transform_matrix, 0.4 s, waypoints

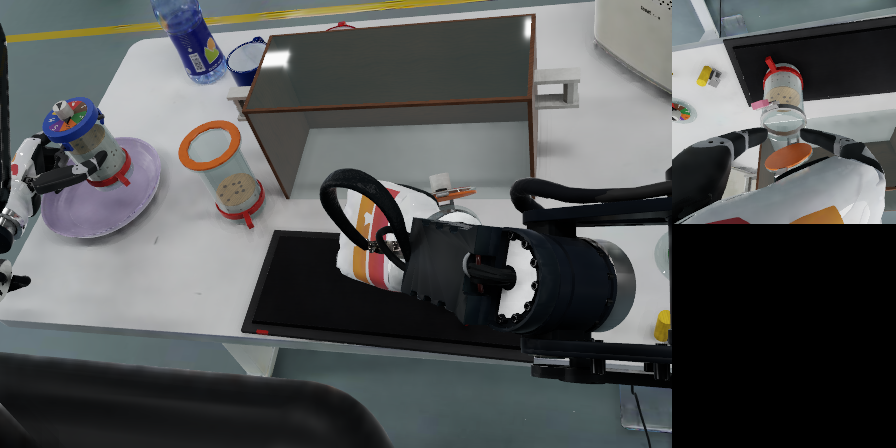R 301 -85 204, 44 -6 -89, 15 99 1, 27, tips -8 107 204, -9 158 208, -16 119 145, -37 124 145, -55 128 144. L 523 434 118, 66 -71 -24, 73 69 -1, 65, tips -16 102 185, -14 193 188, 1 134 131, 21 141 129, 39 150 128. Camera -16 -215 715, 54 32 -77, 21 -95 -25
right matrix: -0.883 0.153 0.444 0.301 0.140 0.988 -0.063 -0.085 -0.449 0.007 -0.894 0.204; gripper: 0.027; thumb: -0.008 0.107 0.204; index: -0.009 0.158 0.208; middle: -0.016 0.119 0.145; ring: -0.037 0.124 0.145; little: -0.055 0.128 0.144
left matrix: -0.173 0.728 0.663 0.523 0.171 0.686 -0.708 0.434 -0.970 -0.009 -0.243 0.118; gripper: 0.065; thumb: -0.016 0.102 0.185; index: -0.014 0.193 0.188; middle: 0.001 0.134 0.131; ring: 0.021 0.141 0.129; little: 0.039 0.150 0.128

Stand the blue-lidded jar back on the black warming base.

right matrix: -0.882 0.153 0.445 0.301 0.140 0.988 -0.063 -0.085 -0.449 0.007 -0.893 0.204; gripper: 0.034
left matrix: -0.117 0.892 0.436 0.435 0.208 0.451 -0.868 0.306 -0.971 -0.010 -0.238 0.121; gripper: 0.020; index: -0.013 0.193 0.188
